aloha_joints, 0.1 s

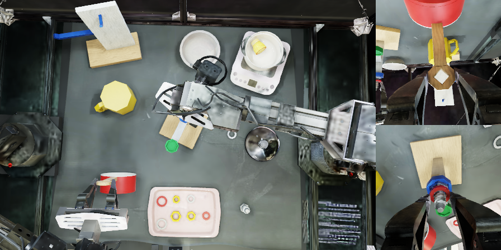R joints -13 20 -14 0 82 108, 91 -17 168, 0 2 -100, -49 -87 -1, 26. L joints -40 7 12 30 99 46, -92 182 190, 65 1 -76, -1 100 1, 36. Camera 3 -17 860, 9 -1 -100, 3 -100 1
[-0.698, 0.119, 0.204, 0.520, 1.727, 0.805, 0.52, -0.220, 0.345, -0.237, 0.008, 1.433, 1.882, 0.38]

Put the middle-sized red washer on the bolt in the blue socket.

[-0.698, 0.119, 0.204, 0.520, 1.727, 0.805, 0.00, -0.221, 0.359, -0.228, 0.007, 1.422, 1.882, 0.00]
